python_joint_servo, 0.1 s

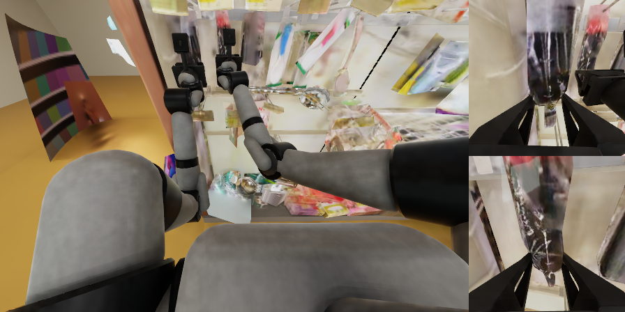R joints -33 -38 -4 -74 -18 22 8, 765 94 176, 98 17 10, 18 -98 -1, 44. L joints -13 -2 6 -135 2 52 -2, 647 206 171, 99 0 11, 0 -100 0, 43. Torso joints 548. Base. Camera 65 61 289, 70 0 -71, -1 -100 0
right.servo_j([-0.576, -0.655, -0.073, -1.290, -0.307, 0.385, 0.143])
right.gripper.move(0.044)
left.servo_j([-0.229, -0.033, 0.104, -2.360, 0.042, 0.908, -0.036])
left.gripper.move(0.043)
torso.move(0.548)
base.move(0.000, 0.000, 0.000)

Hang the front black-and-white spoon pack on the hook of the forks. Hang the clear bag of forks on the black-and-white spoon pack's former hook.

right.servo_j([-0.603, -0.631, -0.082, -1.270, -0.273, 0.366, 0.157])
right.gripper.move(0.039)
left.gripper.move(0.038)
